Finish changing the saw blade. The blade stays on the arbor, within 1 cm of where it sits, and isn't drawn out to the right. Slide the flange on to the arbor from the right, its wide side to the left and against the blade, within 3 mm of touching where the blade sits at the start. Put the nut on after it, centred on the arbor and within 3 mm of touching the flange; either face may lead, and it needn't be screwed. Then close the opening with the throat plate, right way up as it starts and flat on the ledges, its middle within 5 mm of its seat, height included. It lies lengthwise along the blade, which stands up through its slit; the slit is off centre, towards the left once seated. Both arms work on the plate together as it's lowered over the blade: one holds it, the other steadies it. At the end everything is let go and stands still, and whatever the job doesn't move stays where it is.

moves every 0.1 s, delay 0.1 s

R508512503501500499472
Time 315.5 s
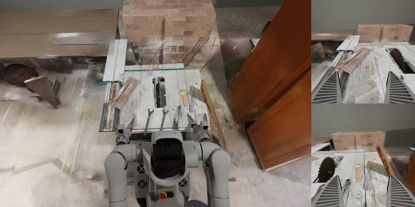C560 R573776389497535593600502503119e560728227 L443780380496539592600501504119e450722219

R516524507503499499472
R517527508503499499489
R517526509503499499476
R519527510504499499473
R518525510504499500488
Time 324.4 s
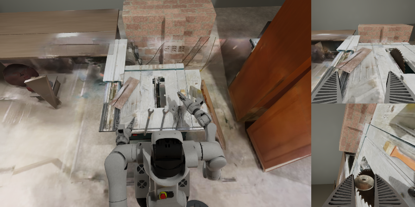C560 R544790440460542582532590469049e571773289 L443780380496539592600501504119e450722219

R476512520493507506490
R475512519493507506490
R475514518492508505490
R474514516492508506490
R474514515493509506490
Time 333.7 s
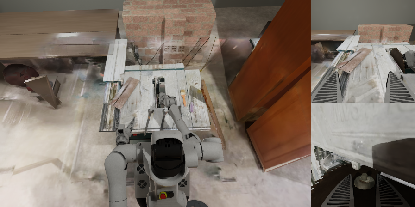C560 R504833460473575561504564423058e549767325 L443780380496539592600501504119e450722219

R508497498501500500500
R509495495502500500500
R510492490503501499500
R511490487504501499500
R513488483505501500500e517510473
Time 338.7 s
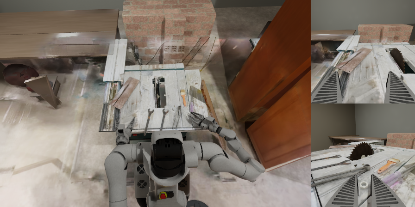C560 R569809403426525562565501576033e624745278 L443780380496539592600501504119e450722219

R501500500
hold
hold
R497507503
R493512506
R494508506
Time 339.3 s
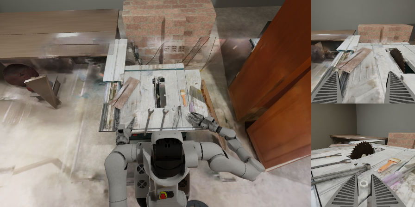C560 R567812404426526561564500577033e624746280 L443780380496539592600501504119e450722219

R496506507
R495509505
R495508505
R497506505
R498506504
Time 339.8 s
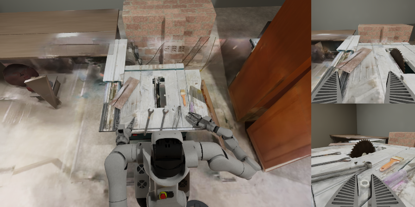C560 R564815406426526562564500577033e621749282 L443780380496539592600501504119e450722219

R498506503
R498506502
R499504502
R499503501
R499504500
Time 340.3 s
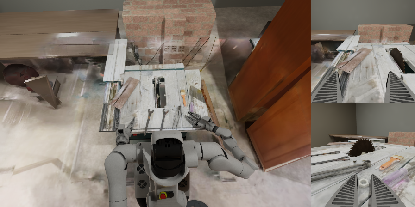C560 R564816407426526562564500577033e620751283 L443780380496539592600501504119e450722219

R499504499
R500502499
R500502499
R499502499
hold
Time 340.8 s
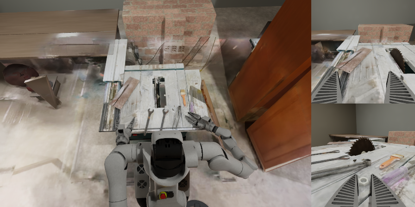C560 R564818407426526562564500577033e619752283 L443780380496539592600501504119e450722219

hold
R500501499500500500466
R500501500500500500466
R500501500500500500477
R500501500500500500477
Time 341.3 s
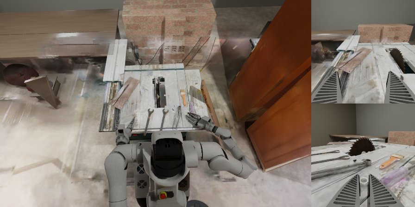C560 R564818407426526562564500577023e620751283 L443780380496539592600501504119e450722219

R500501499500500500477
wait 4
R500496500
R500492500
R501482500
R502472503
R492475507497505505490
R483481512493510510490
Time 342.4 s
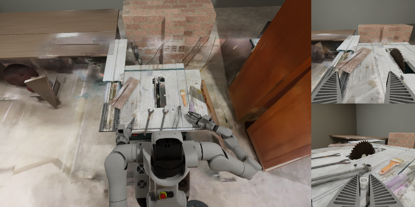C560 R563811407426526563565501576023e623748281 L443780380496539592600501504119e450722219

R478483514491512513490
R479483515491512513490
R480484516491512513490
R480485517491512513490
R480486517491511513490
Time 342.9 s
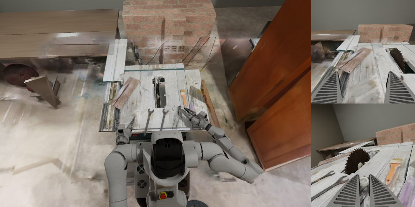C560 R553804415437523574577529557023e621748276 L443780380496539592600501504119e450722219

R480487517491511513490
R480487518491511513490
R479487518491511513490e481517498
R480488518491511513490e478519500
R480489518491512513490
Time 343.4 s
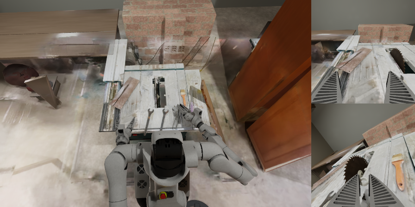C560 R544800423448525582578554533023e614754275 L443780380496539592600501504119e450722219

R480490518491512513490
R480490519491511513490
R481490520491511513490
R481490520491511513490
R481492519491511513490
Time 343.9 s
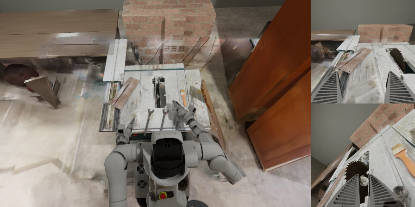C560 R536800430459531586570571508023e603762277 L443780380496539592600501504119e450722219

R482493519491511513490
R482494519491511514490
R482494520491511514490
R484497520491512513490
R485499520491512513490
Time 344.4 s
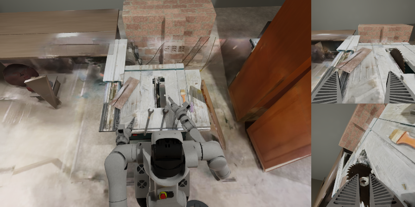C560 R526801438469540586551583479023e584771284 L443780380496539592600501504119e450722219

R484502519490512514490
R484503519490511513490
R484505518490511513490
R484507518489511514490e455499522
R484509516489510513490e457497522
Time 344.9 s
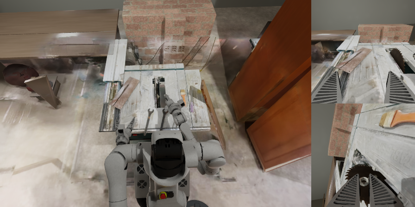C560 R518806445476552582528585455023e564774293 L443780380496539592600501504119e450722219

R487509515491509511490
R493507513493508509490
R495506509495506507490
R496506507496505505490
R498506506496504504490
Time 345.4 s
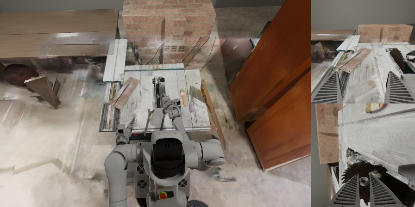C560 R513811450478559578512581443023e551772299 L443780380496539592600501504119e450722219

R499504505496503504490
R500503505497503504490
R501503505498503503490
R500504504497503503490
R500504504497503503490
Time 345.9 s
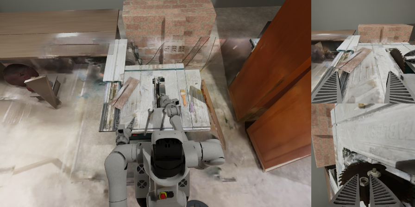C560 R511813451478561576506579438023e547771302 L443780380496539592600501504119e450722219

R502502504498502503490
R503501502e505502503
R504500501e506502502
R503500501
hold
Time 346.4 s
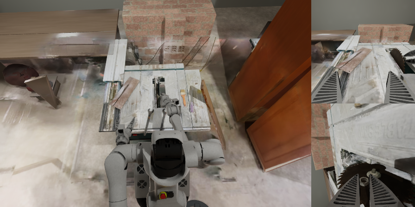C560 R511814452478562575503577437023e547771304 L443780380496539592600501504119e450722219

hold
hold
hold
hold
R501513506496501500490
R501527512491501500490
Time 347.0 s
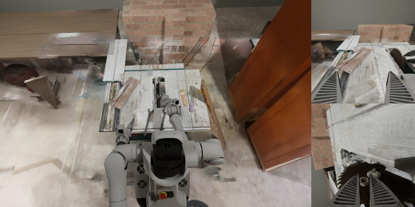C560 R511816452478564574503576435023e547770306 L443780380496539592600501504119e450722219

R502525514492500500490
R501520514493500500490
R500520512493500499490
R500518511494500500490e504496524
R501514509496500500490e507497520
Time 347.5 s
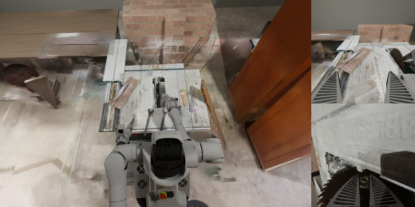C560 R510828458478574564503566425023e545768317 L443780380496539592600501504119e450722219

R503511507497500499490
R500508505
R499507504
R499506504
R499504503
